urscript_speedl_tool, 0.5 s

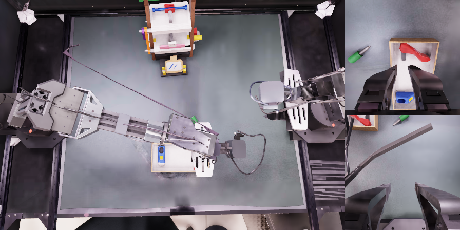R 264 615 147, -34 94 -1, -2 1 100, 36. L 81 729 38, 0 100 0, 0 0 -100, 17. Camera 802, 0 98 21, 100 0 0

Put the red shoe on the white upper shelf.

speedl(in_tool([0.000, 0.000, 0.000, 0.00, 0.00, 0.00]), a=5) # right
rq_move(84) # right
speedl(in_tool([-0.003, 0.000, 0.044, 0.00, 0.00, 0.00]), a=5) # left
rq_move(178) # left
